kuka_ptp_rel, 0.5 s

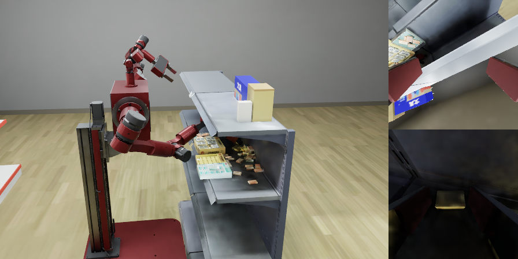R joints 149 -128 -102 -40 -28 56 25, 631 158 18, 78 21 -59, 26 -96 0, 51. L joints -142 7 80 -144 76 -92 -27, 259 497 371, 77 1 -64, 30 88 37, 92. Camera 82 -1767 818, 13 93 -34, 99 -14 0

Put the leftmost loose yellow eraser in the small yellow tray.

R: PTP_REL {A1 0.07, A2 -0.16, A3 0.30, A4 -1.21, A5 0.34, A6 1.32, A7 -1.04}
R: GRIP(25.7)
